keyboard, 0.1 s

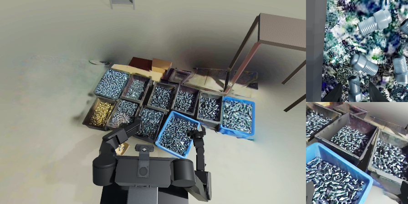R 360 1240 569, 5 36 93, 96 -27 6, 99. L -111 1450 650, 0 99 13, 99 1 -11, 31. Camera 1577, 1 84 55, 100 -1 0

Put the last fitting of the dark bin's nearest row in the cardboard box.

L> r1 w1 x2
